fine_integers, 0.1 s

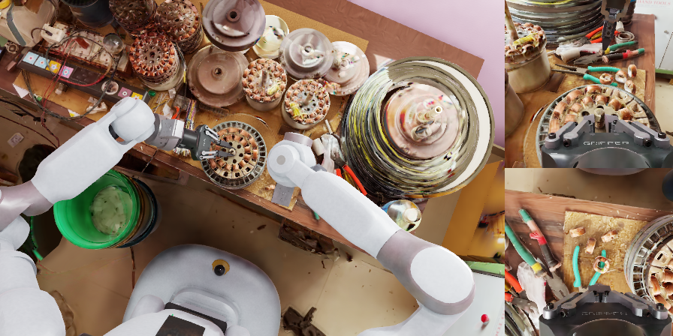R 479 -88 96, 11 1 -99, -4 100 0, 0. L 471 59 80, 14 -76 -64, -98 -17 0, 15. Camera 295 -47 1351, 12 3 -99, 33 -94 1
47893,-8800,9579,-593,30293,75,0,47139,5913,8048,18663,-15674,8780,1508

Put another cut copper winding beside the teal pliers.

47557,-8602,7732,1379,30447,-40,4000,47165,5940,8023,18665,-15671,8780,0
